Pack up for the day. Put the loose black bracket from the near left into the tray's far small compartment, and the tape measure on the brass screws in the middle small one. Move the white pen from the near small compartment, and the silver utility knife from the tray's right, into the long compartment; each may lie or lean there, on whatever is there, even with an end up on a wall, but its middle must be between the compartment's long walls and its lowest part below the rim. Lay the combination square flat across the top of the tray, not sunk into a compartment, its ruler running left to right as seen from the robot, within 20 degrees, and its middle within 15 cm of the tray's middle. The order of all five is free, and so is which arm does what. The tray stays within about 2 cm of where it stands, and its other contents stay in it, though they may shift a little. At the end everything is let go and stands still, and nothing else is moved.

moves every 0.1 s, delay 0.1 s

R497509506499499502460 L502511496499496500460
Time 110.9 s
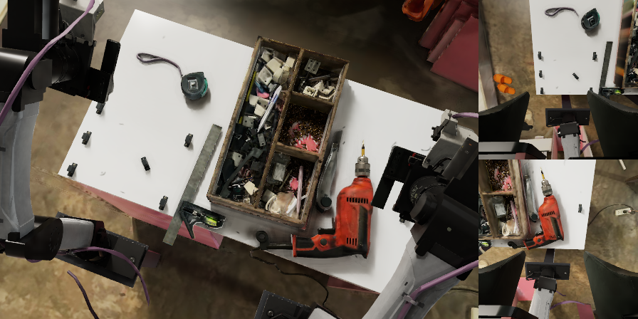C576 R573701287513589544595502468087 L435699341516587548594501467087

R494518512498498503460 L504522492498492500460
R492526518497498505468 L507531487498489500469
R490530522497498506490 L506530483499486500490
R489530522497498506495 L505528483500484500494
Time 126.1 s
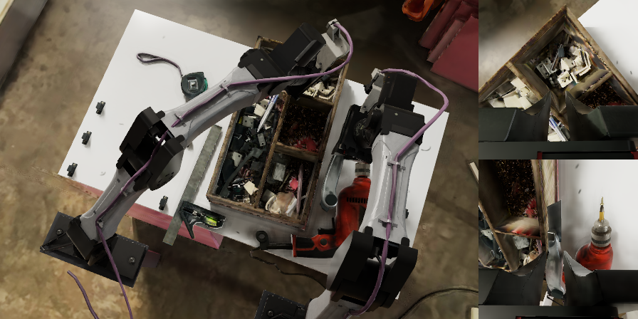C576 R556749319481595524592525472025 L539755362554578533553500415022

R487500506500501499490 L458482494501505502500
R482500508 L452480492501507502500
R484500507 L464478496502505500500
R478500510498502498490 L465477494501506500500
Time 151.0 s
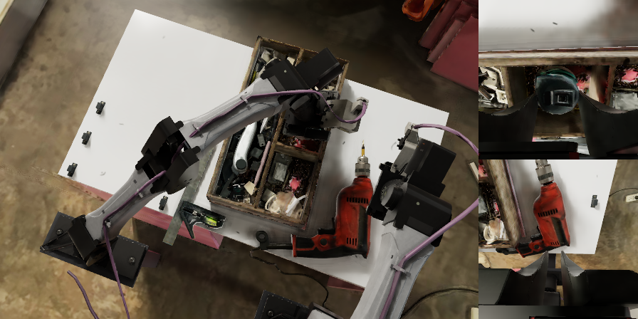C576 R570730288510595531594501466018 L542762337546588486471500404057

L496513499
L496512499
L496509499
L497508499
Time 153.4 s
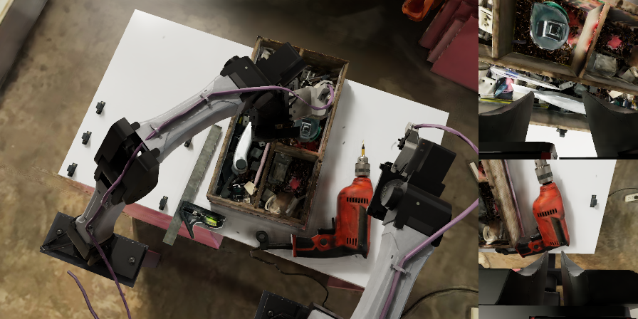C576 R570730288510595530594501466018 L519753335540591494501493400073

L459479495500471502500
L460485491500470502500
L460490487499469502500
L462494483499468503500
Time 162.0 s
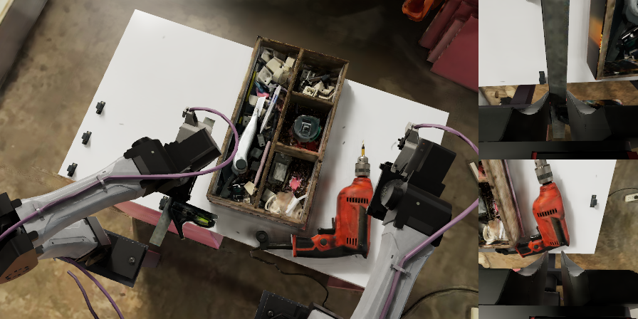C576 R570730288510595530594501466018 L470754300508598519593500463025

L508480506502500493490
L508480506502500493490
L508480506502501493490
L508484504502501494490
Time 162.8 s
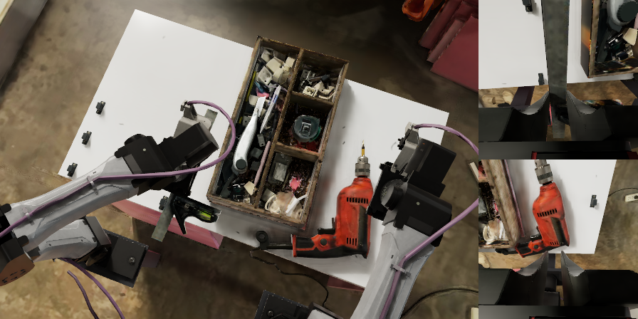C576 R570730288510595530594501466018 L472749302513597522593496462025

hold
hold
hold
L504500504500504500490
L509500508500509500490
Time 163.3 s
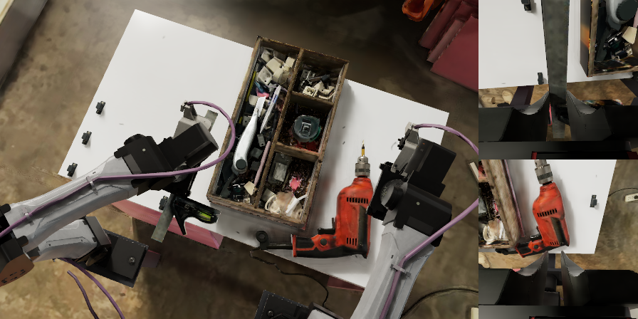C576 R570730288510595530594501466018 L472749302513597521592496462025

L515501514500516500490
L520504518499521501490
L522506520499525502490
L523506521499528502490
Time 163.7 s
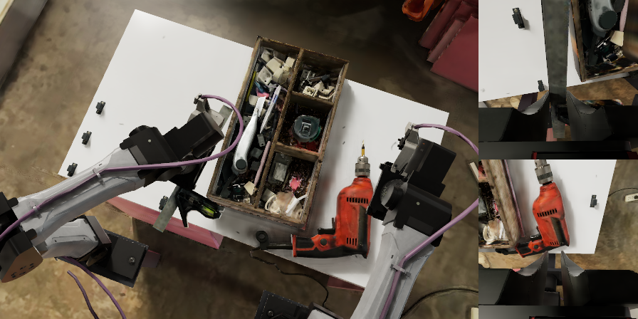C576 R570730288510595530594501466018 L477747306518596520586494449025

L524506521499529502490
L524507521499530502490
L524507521499530502490
L524508521499531501490
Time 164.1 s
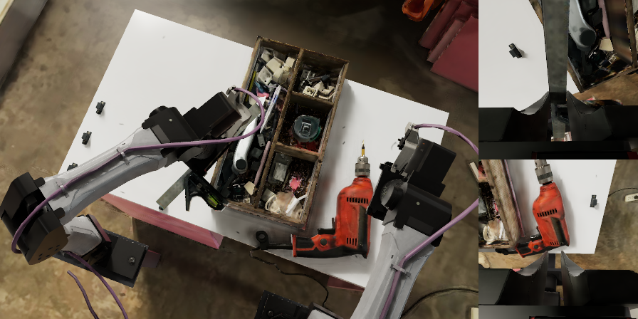C576 R570730288510595530594501466018 L485747314522596514569495428025

L523508521499531501490
L522508519499530502490
L522509519499530502490
L522509519499530502490
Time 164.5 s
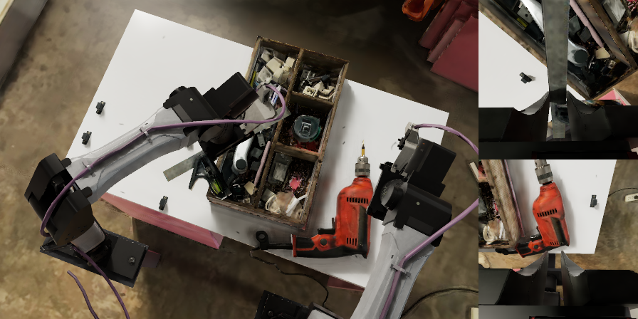C576 R570730288510595530594501466018 L493746321526596508546496411025

L522510520498530502490
L522511520498530502490
L523511521498530501490
L523511520499530501490
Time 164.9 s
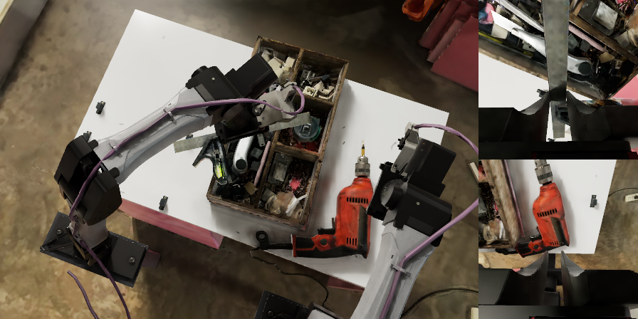C576 R570730288510595530594501466018 L500746328526597501519496402025

L523511521499531501490
L523512520499530501490
L516514514499522501490
L513517512498521501490
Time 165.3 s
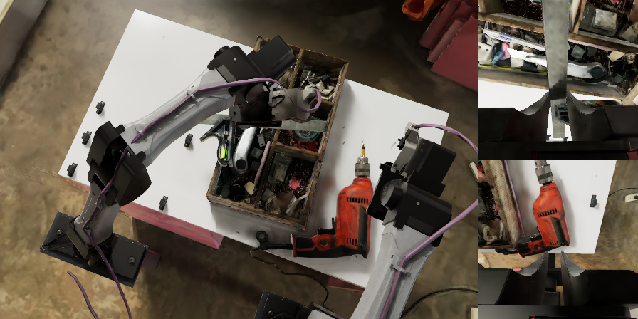C576 R570730288510595530594501466018 L508745335525597494490496401025

L511518509498520501490
L509518508498516501490
L505522505498510502490
L502522502497505502490
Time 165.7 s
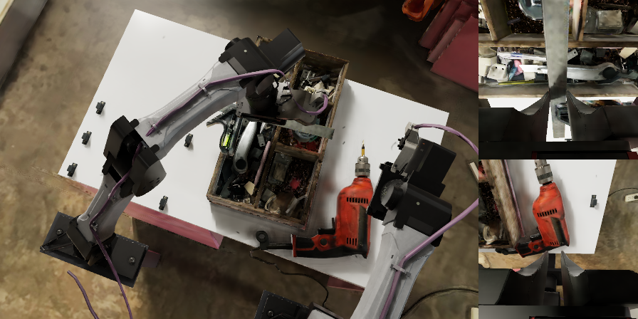C576 R570730288510595530594501466018 L512747339525596490473497404025

L501523501497503502490
L501524500497501503490
L500527500497501503490
L498530498496500505490
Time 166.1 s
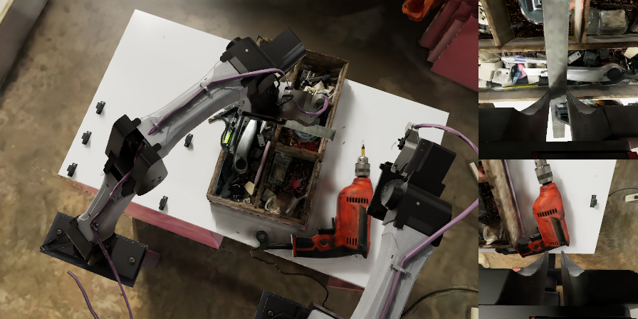C576 R570730288510595530594501466018 L513748340526596491470499405025

L497532497495500505490
L495530496495500506490
L495527495495500506490
L494525495495500506490
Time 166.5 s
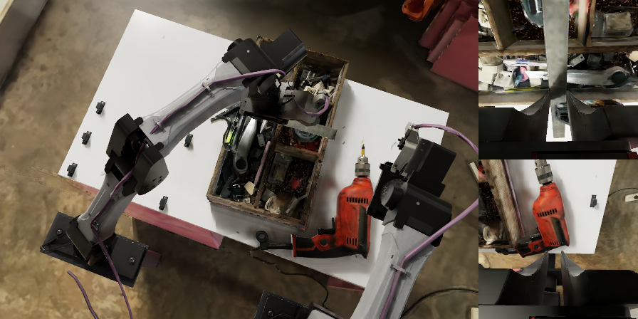C576 R570730288510595530594501466018 L514749341527596491470500405025

L494524495495500505490
L494524495495500505490
L494524495495500505490
L496519496496500504490
L498512498498500503490
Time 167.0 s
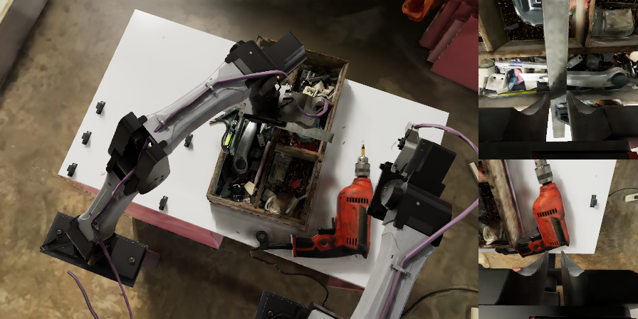C576 R570730288510595530594501466018 L513754340523596488470496405025

L499504499
hold
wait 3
L500499500500500500518
L500499500500500500518
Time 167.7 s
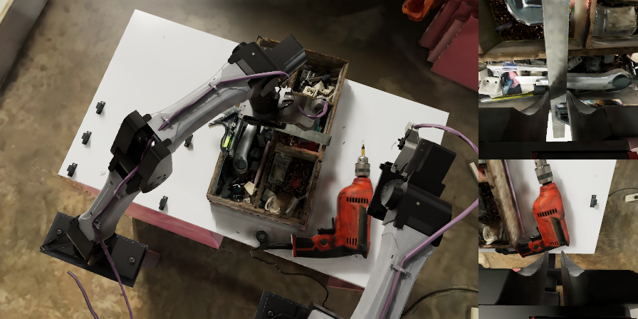C576 R570730288510595530594501466018 L512756339522597487470494405025

L502491500500500500516
L504483499
L506471501500500495500
L507467503499500491500
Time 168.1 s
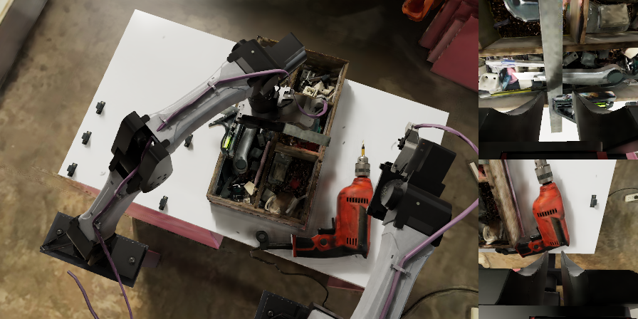C576 R570730288510595530594501466018 L511753339520597486470492405042

L493465502498498490500
L481462504499496488500
L467465504501494490500
L463467502503493491500
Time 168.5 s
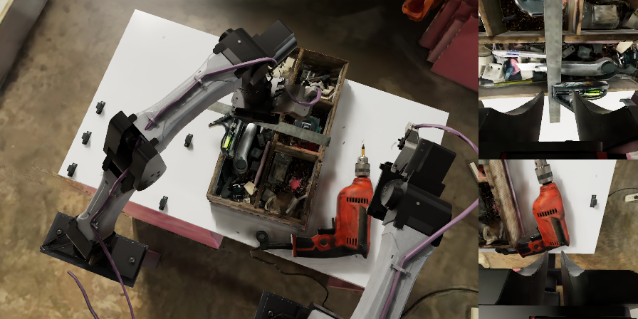C576 R570730288510595530594501466018 L508745340528595484473492404042

L461474500503493493500
L463482499502493495500
L467486500502494496500
L473487500502496496500
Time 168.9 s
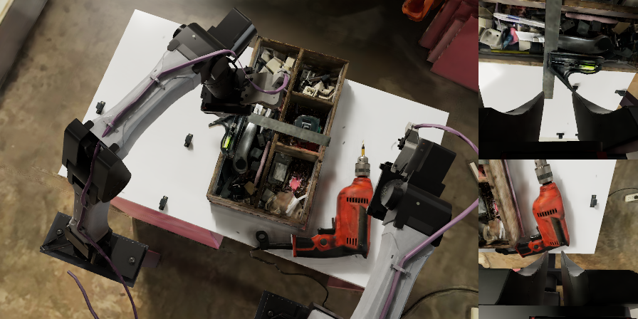C576 R570730288510595530594501466018 L494739341534593489482495402042

L479487499503497496500
L485488499503498496500
L488488499502498496500
L490489499502499497500
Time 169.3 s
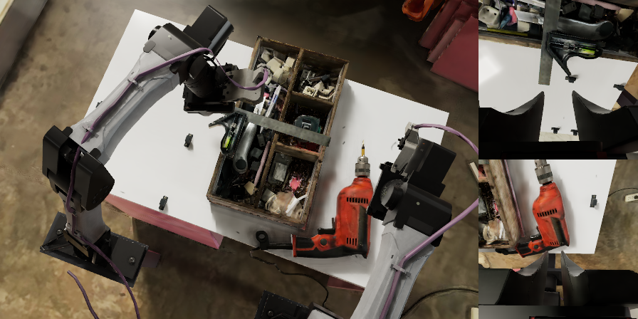C576 R570730288510595530594501466018 L488738341536593492487496401042

L490490499502499497500
L491490499502499497500
L491490499502499497500
L492490500503499497500
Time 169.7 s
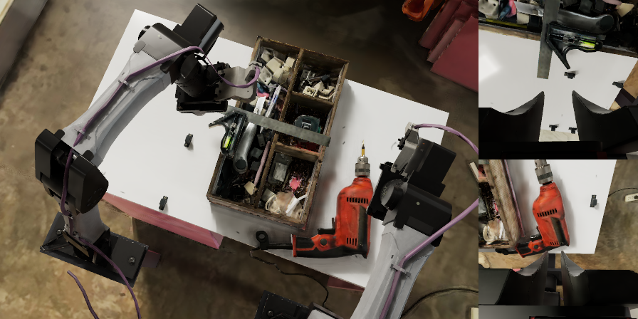C576 R570730288510595530594501466018 L484737341537593493490496401042

L493491500503499497500
L496491499502500497500
L498491499502501497500
L500492498502501497500
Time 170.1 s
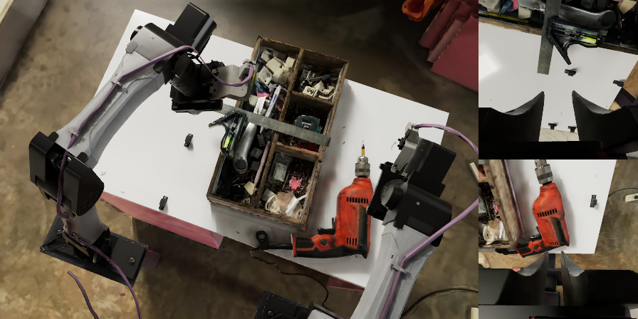C576 R570730288510595530594501466018 L482736342538592494491497400042

L500492498502501498500
L499492498
L500492499502501498500
L500493499
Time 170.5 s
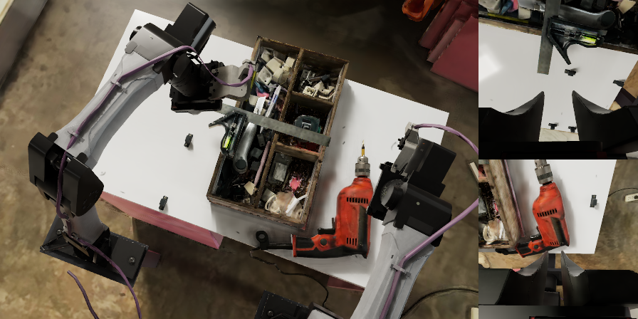C576 R570730288510595530594501466018 L482736342538592494491498400042

L500496499
hold
hold
hold
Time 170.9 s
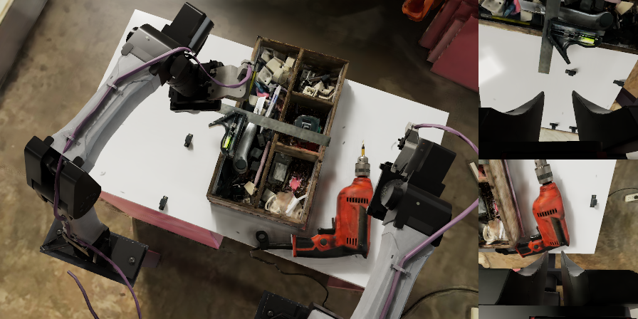C576 R570730288510595530594501466018 L482734341540592495490499401042

hold
hold
hold
hold
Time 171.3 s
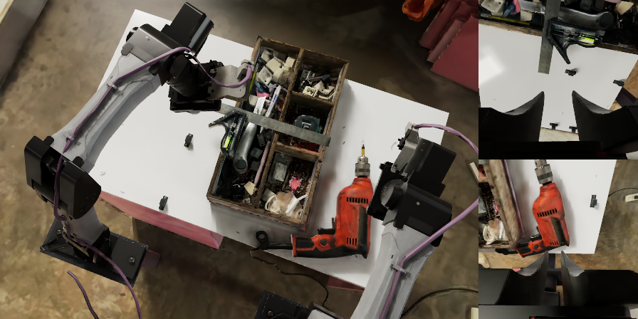C576 R570730288510595530594501466018 L482734341540592495490499401042

hold
hold
hold
hold
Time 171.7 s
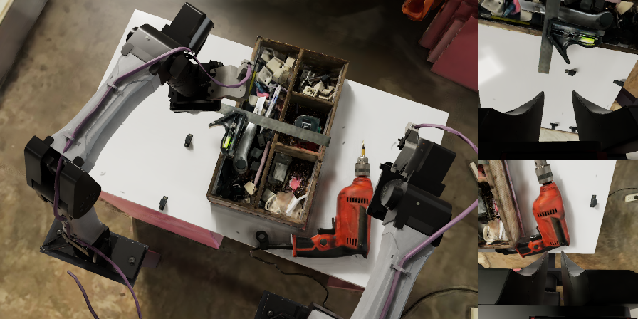C576 R570730288510595530594501466018 L482734341539592495490499401042

hold
hold
hold
hold
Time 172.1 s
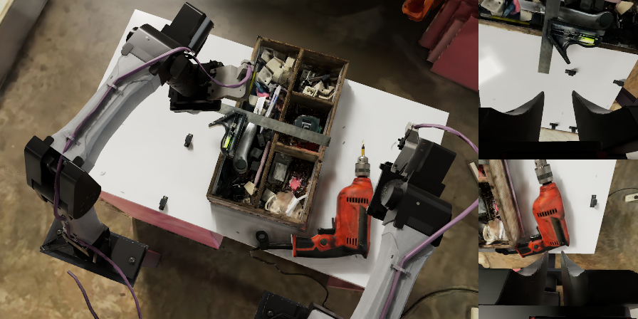C576 R570730288510595530594501466018 L482734341539592495490499401042

done
